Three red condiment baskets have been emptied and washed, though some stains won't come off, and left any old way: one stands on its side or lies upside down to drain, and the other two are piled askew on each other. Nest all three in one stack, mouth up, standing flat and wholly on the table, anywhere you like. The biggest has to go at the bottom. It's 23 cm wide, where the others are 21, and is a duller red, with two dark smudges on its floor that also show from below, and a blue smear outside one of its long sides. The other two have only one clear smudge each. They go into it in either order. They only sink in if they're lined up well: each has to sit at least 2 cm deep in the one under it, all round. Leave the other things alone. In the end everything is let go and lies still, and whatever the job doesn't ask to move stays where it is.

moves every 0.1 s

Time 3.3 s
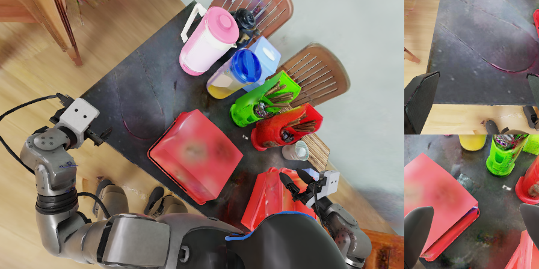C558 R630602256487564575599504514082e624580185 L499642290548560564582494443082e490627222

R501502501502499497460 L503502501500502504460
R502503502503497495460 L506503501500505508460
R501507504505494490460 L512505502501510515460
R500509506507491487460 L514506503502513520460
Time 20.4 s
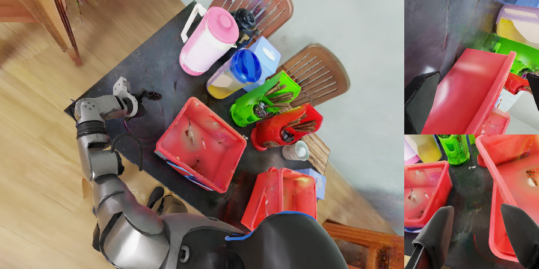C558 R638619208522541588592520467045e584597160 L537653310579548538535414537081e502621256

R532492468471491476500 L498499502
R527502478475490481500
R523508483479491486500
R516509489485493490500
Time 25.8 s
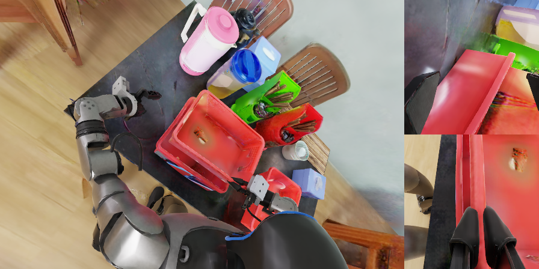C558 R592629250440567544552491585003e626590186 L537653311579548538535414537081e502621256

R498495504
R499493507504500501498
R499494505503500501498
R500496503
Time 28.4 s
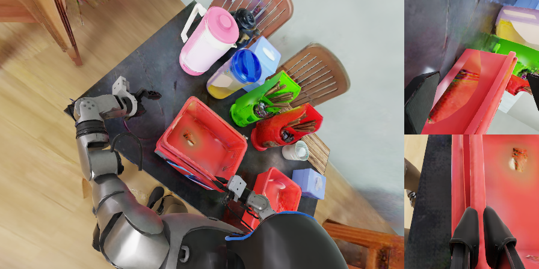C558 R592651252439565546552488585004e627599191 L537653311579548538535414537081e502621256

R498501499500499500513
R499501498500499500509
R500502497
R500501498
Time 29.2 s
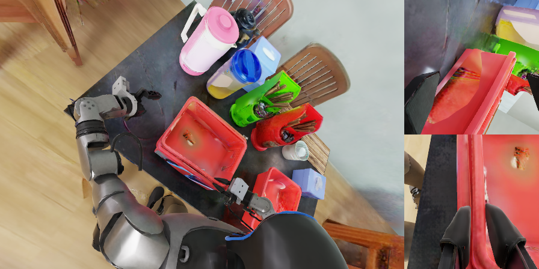C558 R594650248440567544552490585020e626594189 L537653311579548538535414537081e502621256

R522463491499505498532
R535464489499512495519
R545466489499518493500
R550473484499526492500
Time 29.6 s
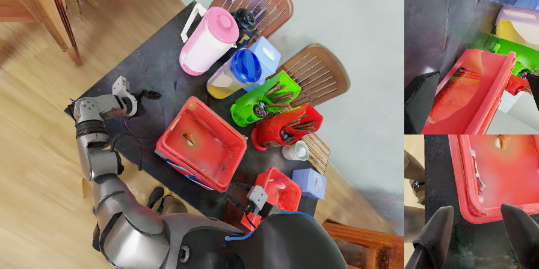C558 R606640241452572550566492575045e621584179 L537653311579548538535414537081e502621256

R548479478498530494500
R543484476501532496500
R539488475502532497500
R534491475504532498500
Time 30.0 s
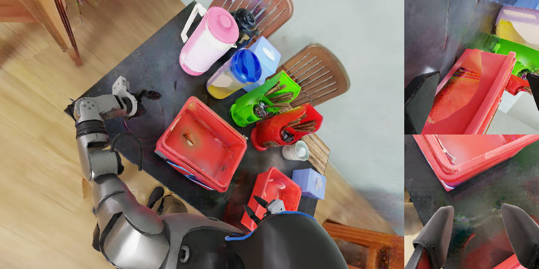C558 R621635231478574564589488544045e609583167 L537653311579548538535414537081e502621256

R532494474504533499500
R530498474505533499500
R529501473505534499500
R527506472504534500500
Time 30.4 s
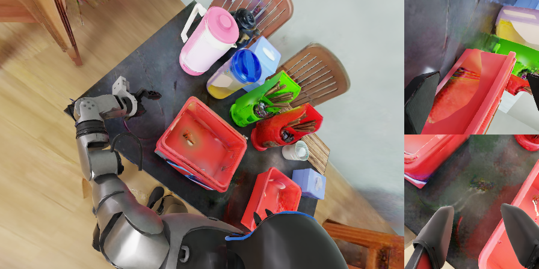C558 R631634223507569572599485505045e597584161 L537653311579548538535414537081e502621256

R526510472504534500500
R525517475503533501500
R524522478503533502500
R520526483502529503500
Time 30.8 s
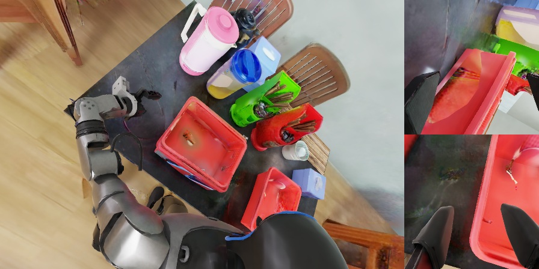C558 R639640216534564568593486467045e592589160 L537653311579548538535414537081e502621256

R516527485501526503500
R509518489499516502500
R504509491498508502500
R501503493498503501500
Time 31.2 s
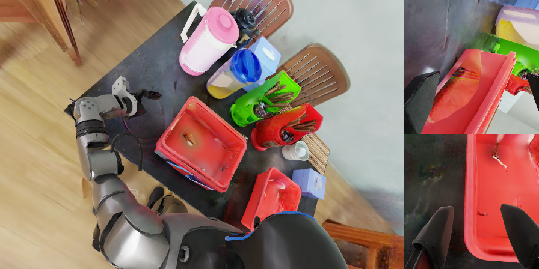C558 R642645214544564563587488452045e591595160 L537653311579548538535414537081e502621256

R501502495
R501501495
R501501495
R501500496
R500500498
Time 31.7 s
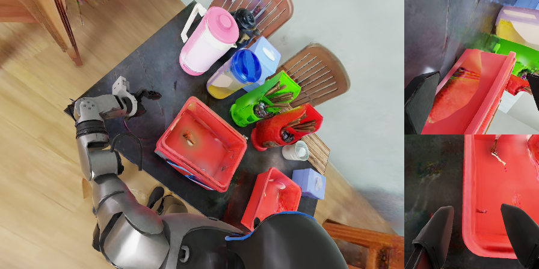C558 R642646213544565561586488451045e591594160 L537653311579548538535414537081e502621256

hold
hold
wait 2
R502507504
R504514507
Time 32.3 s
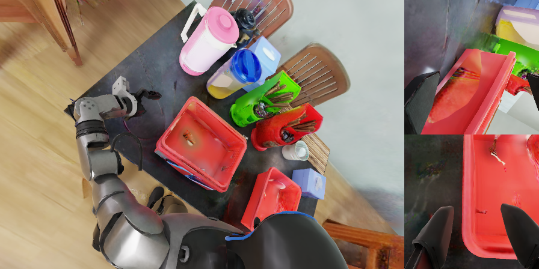C558 R642646214545565562586489450045e592596161 L537653311579548538535414537081e502621256

R506525509
R508531510
R507528508
R505523505
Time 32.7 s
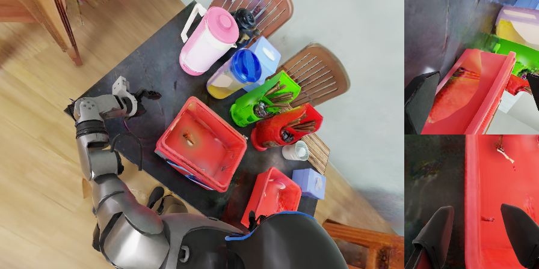C558 R644654218544565562586489450045e595603163 L537653311579548538535414537081e502621256

R502513502498499499460
R501506502499499499460
R500501501500499499468
R500500502500499499488
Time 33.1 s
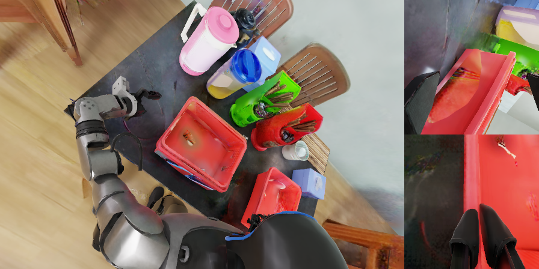C558 R645658218545566561586488449003e596605164 L537653311579548538535414537081e502621256

R500500502
R500500502
R500500503
R499491502500498500498
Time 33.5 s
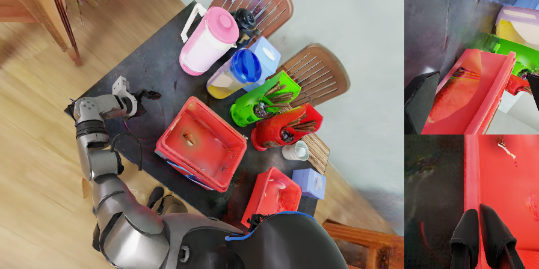C558 R645658218545566561586488450003e596604164 L537653311579548538535414537081e502621256

R498483502
R494468503501492500498
R492458505502486500498
R485452508502478499498
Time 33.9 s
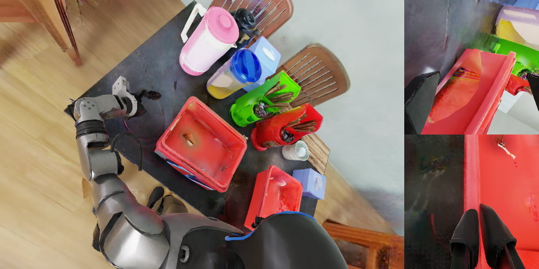C558 R643651217538568563590488458003e596597162 L537653311579548538535414537081e502621256

R481450511503473499498
R477454513504470499498
R476458514504470499498
R475464516504470498498
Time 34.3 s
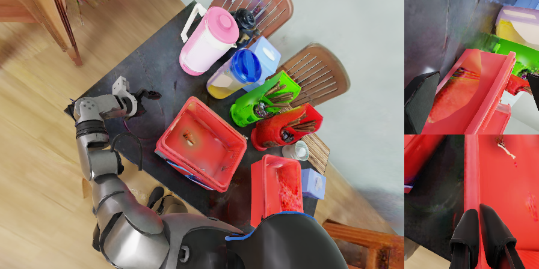C558 R634635220511567574599490495003e596585161 L537653311579548538535414537081e502621256

R473469515504470498498
R471477518503469498498
R471484518502469498498
R470490522501469498498
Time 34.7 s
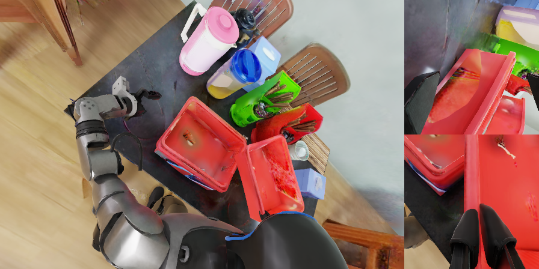C558 R623628226482565574594490532003e601582163 L537653311579548538535414537081e502621256

R469493525501470498498
R466496529501470499498
R464498532502470499498
R462499534502473500498
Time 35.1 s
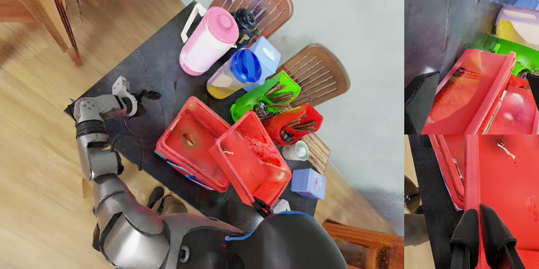C558 R611627237455565562574488566003e612582170 L537653311579548538535414537081e502621256

R461501534501476500498
R462500532500482500498
R463498529500486501498
R470497524500491502498
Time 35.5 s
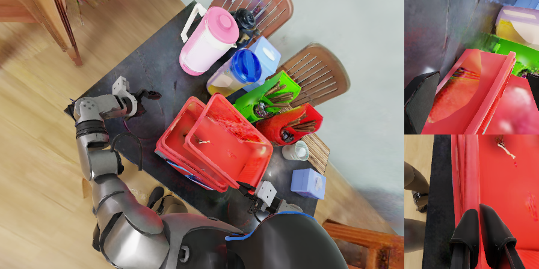C558 R597628248442567547554488583003e623582183 L537653311579548538535414537081e502621256

R474497521500493502498
R486498513
R494498507
R501497504502503501498
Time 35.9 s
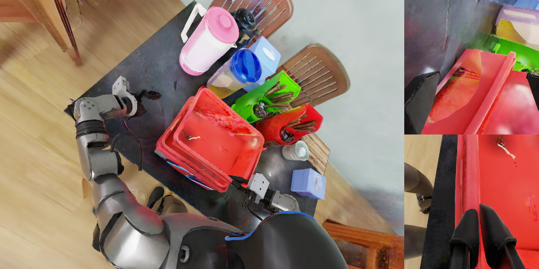C558 R592628251439567543550490586003e627580190 L537653311579548538535414537081e502621256

R501496504
R501496504
R501496504
R501497504
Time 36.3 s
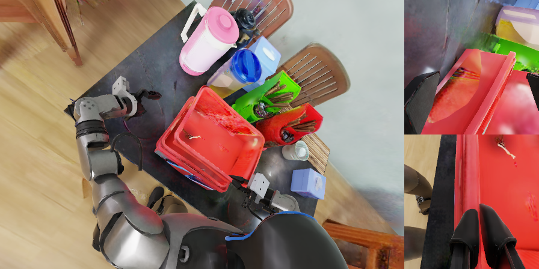C558 R592628252439566544551490586003e627580190 L537653311579548538535414537081e502621256

R501498503
R501498502
hold
hold
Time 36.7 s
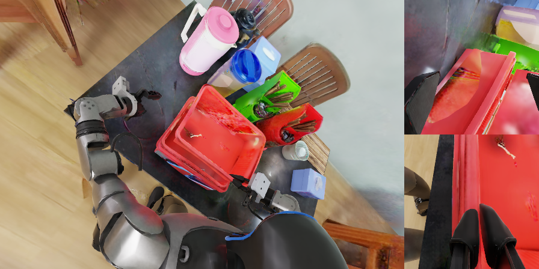C558 R592627252440566545551489585003e627580190 L537653311579548538535414537081e502621256

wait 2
R501502500
R502504500
R501510500
R502515499
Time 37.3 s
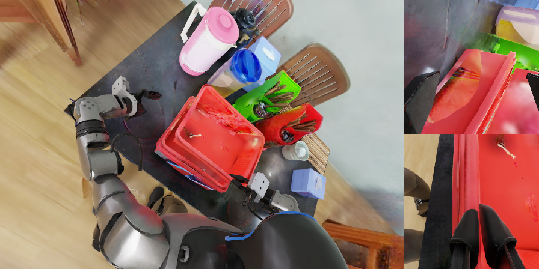C558 R592629253439565545552489585003e627580191 L537653311579548538535414537081e502621256

R501523499
R501528499
R500533499
R501536498
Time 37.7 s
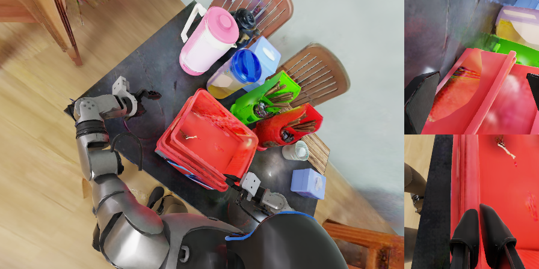C558 R592638253439566545550488586003e628578199 L537653311579548538535414537081e502621256

R501531497
R502523497
R502513497
R502509498
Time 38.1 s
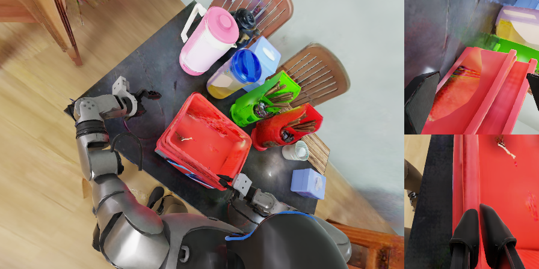C558 R592645253439565545550487586003e628576213 L537653311579548538535414537081e502621256

R503505497
R502504497e501503496
R502504497498500499514e502503495
R501504496498499499513
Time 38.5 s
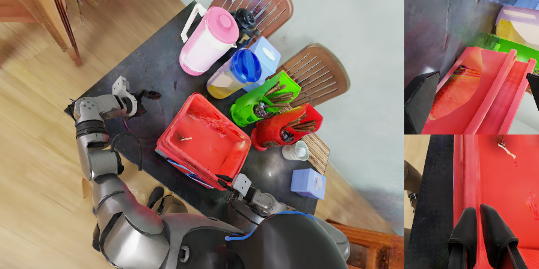C558 R592646253439565546551488585005e628577213 L537653311579548538535414537081e502621256

R500502497499498499509
R501503497
R501504496
R501503496
